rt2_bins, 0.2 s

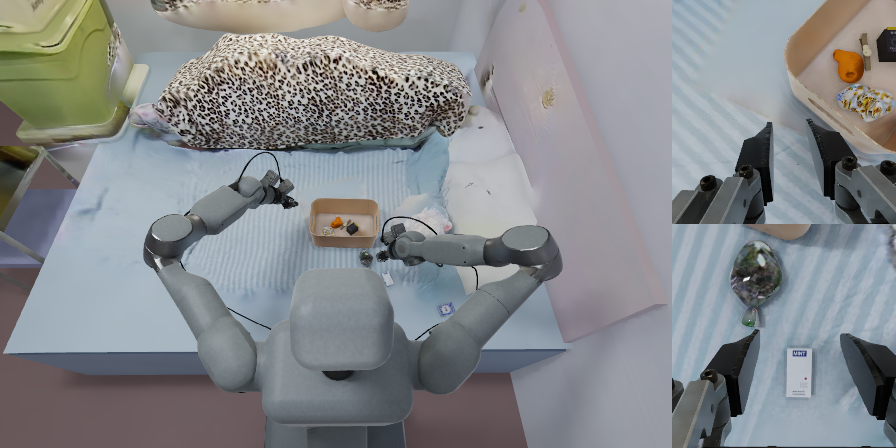R 472 -196 127, 31 10 -95, 34 -94 1, 54. L 683 163 190, 39 -40 -83, -72 -70 0, 22. Camera -133 11 1383, 51 -1 -86, 0 -100 1

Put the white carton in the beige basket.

0 101 113 113 128 128 120 117 128 128 128 128 128 128 197
